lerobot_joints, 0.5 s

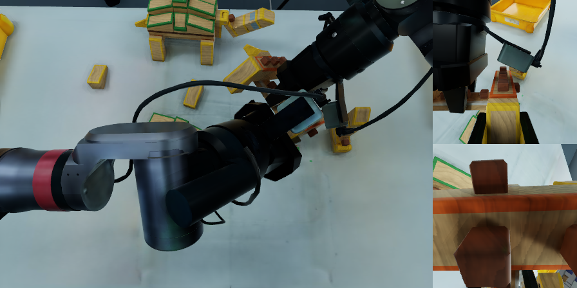R joints -63 -41 29 -65 -90 88 83, 386 -120 158, -25 58 -78, -40 67 62, 32. L joints -59 35 -66 -120 11 55 50, 303 -115 202, 44 -67 -59, -85 -52 -3, 31. Camera 154 0 623, 29 0 -96, 2 -100 1
{"right_j1.pos": -62.6, "right_j2.pos": -40.9, "right_j3.pos": 29.1, "right_j4.pos": -64.8, "right_j5.pos": -90.1, "right_j6.pos": 87.8, "right_j7.pos": 83.0, "right_grip.pos": 66, "left_j1.pos": -59.1, "left_j2.pos": 35.1, "left_j3.pos": -66.0, "left_j4.pos": -120.3, "left_j5.pos": 11.1, "left_j6.pos": 54.6, "left_j7.pos": 50.4, "left_grip.pos": 65}

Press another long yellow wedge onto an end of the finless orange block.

{"right_j1.pos": -62.7, "right_j2.pos": -40.6, "right_j3.pos": 29.0, "right_j4.pos": -64.8, "right_j5.pos": -90.7, "right_j6.pos": 88.0, "right_j7.pos": 82.8, "right_grip.pos": 0, "left_j1.pos": -59.1, "left_j2.pos": 35.3, "left_j3.pos": -65.9, "left_j4.pos": -120.6, "left_j5.pos": 11.0, "left_j6.pos": 55.2, "left_j7.pos": 50.3, "left_grip.pos": 0}
